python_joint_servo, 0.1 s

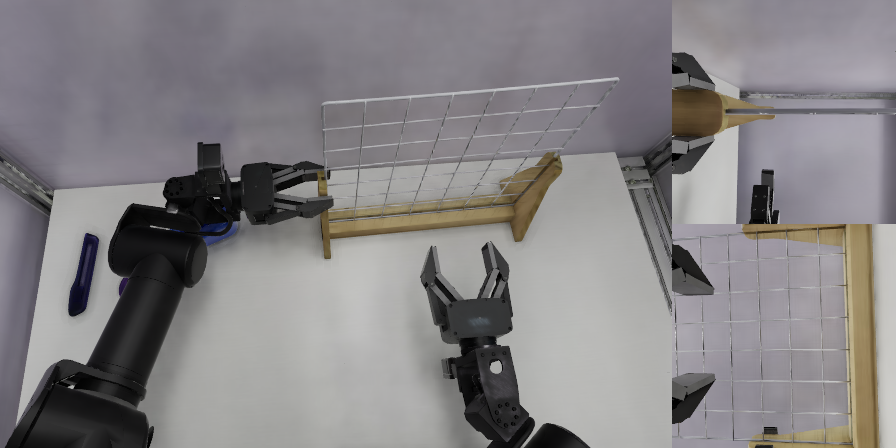R joints 33 -28 25 -132 174 4 38, 349 -159 197, 100 -3 -1, 3 100 2, 70. L joints -33 20 -36 -57 32 -15 -74, 482 17 165, -1 -100 1, -100 1 0, 40. Camera 161 35 816, 37 -4 -93, -12 -99 0
right.servo_j([0.573, -0.486, 0.440, -2.302, 3.028, 0.068, 0.661])
right.gripper.move(0.070)
left.servo_j([-0.578, 0.345, -0.620, -1.000, 0.567, -0.262, -1.293])
left.gripper.move(0.040)

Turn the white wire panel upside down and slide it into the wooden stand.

right.servo_j([0.533, -0.508, 0.487, -2.293, 3.034, 0.059, 0.717])
left.gripper.move(0.000)
